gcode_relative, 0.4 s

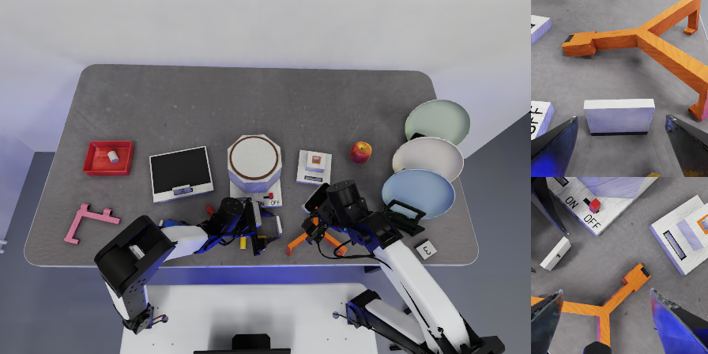R 248 -169 169, 43 28 -86, 71 -69 13, 67. L 243 -66 35, 14 -85 -50, -99 -17 1, 68. Camera -1 -6 942, 41 -4 -91, -2 -100 3

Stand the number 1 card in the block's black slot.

T1 G91 G1 X1.5 Y51.0 Z-41.7 A-13.1 B12.5 C27.0 S69.7
T2 G91 G1 X-5.6 Y79.8 Z48.5 A2.5 B1.6 C12.0 S68.7
